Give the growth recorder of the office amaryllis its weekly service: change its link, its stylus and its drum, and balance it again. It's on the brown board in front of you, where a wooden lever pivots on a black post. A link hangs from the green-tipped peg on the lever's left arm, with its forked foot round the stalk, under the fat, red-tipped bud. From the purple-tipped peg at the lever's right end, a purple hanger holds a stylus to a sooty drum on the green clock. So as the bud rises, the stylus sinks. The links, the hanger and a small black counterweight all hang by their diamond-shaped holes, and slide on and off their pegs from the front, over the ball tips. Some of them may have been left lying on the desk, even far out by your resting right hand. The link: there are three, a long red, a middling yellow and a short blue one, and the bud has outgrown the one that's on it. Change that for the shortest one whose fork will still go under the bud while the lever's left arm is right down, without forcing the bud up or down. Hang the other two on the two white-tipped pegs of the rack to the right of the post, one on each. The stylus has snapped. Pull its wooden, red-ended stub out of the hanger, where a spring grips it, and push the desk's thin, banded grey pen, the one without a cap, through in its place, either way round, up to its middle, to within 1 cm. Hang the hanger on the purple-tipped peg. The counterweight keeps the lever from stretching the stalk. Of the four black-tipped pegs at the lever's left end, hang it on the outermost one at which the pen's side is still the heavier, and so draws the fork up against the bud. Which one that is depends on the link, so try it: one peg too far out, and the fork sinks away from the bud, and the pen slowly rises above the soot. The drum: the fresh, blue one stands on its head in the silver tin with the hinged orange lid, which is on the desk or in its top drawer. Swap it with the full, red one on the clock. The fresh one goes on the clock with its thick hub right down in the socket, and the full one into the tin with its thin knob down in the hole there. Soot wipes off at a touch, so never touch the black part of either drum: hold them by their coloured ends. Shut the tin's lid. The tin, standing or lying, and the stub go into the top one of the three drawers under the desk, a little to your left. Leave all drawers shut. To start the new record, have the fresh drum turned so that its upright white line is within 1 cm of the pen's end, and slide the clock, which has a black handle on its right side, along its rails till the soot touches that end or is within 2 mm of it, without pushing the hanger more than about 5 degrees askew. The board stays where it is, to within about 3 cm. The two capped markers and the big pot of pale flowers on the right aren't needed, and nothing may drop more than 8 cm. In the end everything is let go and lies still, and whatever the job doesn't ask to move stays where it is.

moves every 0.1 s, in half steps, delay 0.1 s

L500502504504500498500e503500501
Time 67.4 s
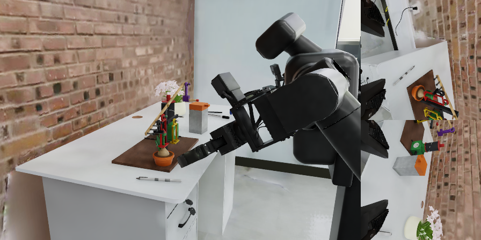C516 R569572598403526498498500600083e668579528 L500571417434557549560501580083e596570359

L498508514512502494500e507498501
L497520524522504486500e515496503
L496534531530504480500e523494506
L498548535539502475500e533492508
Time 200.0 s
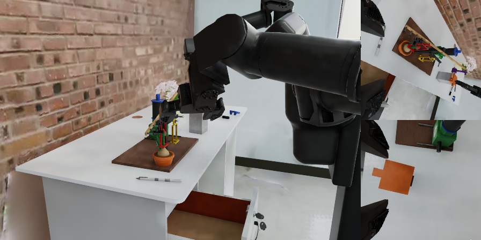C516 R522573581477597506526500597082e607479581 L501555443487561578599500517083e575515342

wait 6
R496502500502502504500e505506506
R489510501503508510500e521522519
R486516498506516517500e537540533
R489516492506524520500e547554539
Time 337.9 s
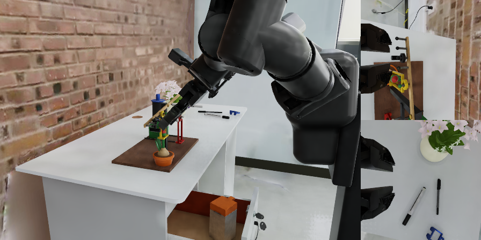C516 R538579638493591540598514484031e626510596 L484565467438576522534500594023e524499369

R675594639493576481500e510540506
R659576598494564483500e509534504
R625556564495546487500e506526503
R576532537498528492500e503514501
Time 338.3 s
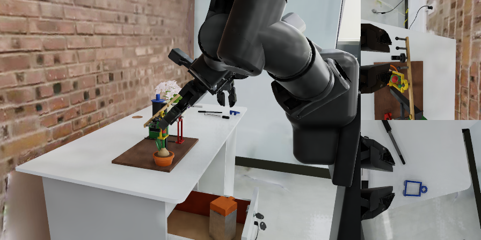C516 R570595660521592532581501442031e628517597 L484565467438576522534500594023e524499369

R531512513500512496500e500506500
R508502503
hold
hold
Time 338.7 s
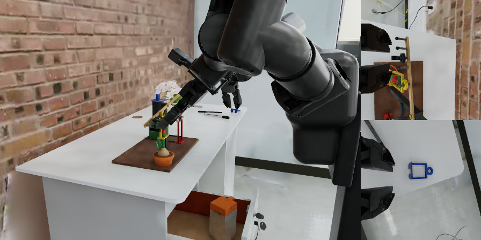C516 R574597661525592530578500437031e628518597 L484565467438576522534500594023e524499369

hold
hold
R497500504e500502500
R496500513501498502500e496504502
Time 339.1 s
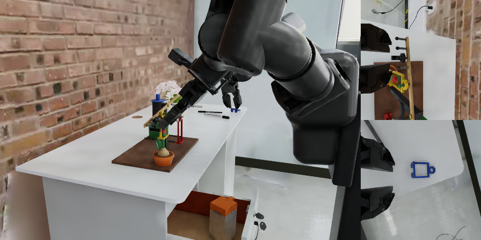C516 R573597661525592531578500438031e628518597 L484565467438576522534500594023e524499369

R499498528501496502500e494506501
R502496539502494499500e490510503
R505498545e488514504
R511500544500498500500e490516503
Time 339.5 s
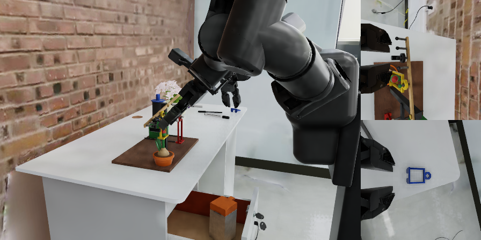C516 R573596668524592532580500441031e627520597 L484565467438576522534500594023e524499369

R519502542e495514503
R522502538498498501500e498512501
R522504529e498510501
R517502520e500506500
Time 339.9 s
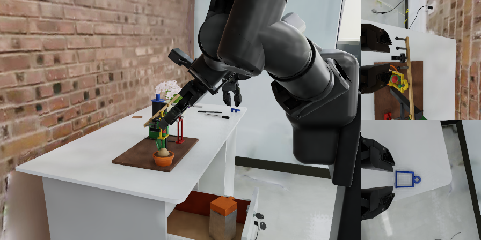C516 R577597675523592532582500442031e625523598 L484565467438576522534500594023e524499369

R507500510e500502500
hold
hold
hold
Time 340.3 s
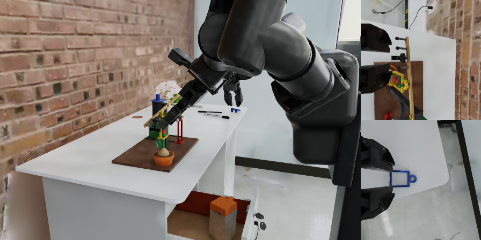C516 R578597676523592531581500442031e625523598 L484565467438576522534500594023e524499369

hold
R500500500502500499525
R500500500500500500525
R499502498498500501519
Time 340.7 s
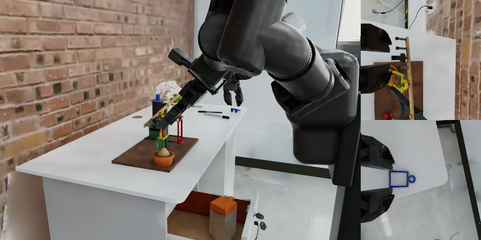C516 R578597676523592532581500442048e625523598 L484565467438576522534500594023e524499369

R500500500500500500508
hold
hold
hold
